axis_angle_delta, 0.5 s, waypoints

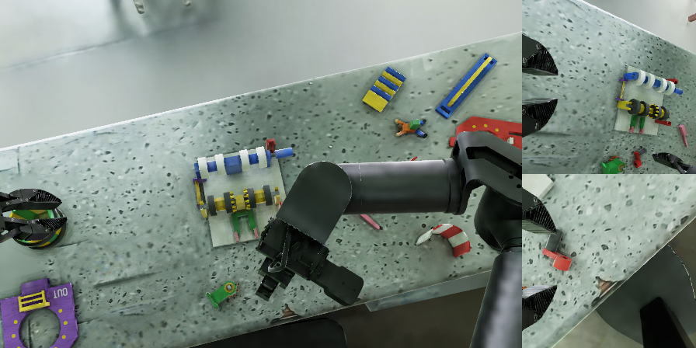R 253 -58 60, -5 11 -99, -77 63 11, 59. L 401 301 212, 14 -56 -82, -97 -25 0, 26. Camera 148 -13 1018, 31 -5 -95, -17 -99 0

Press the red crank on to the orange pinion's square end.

right position: 0.7 -0.9 -0.2; rotation: 0.44 -0.16 0.88 33.2; gripper: 6.0
left position: 0.0 0.0 0.0; gripper: 2.7
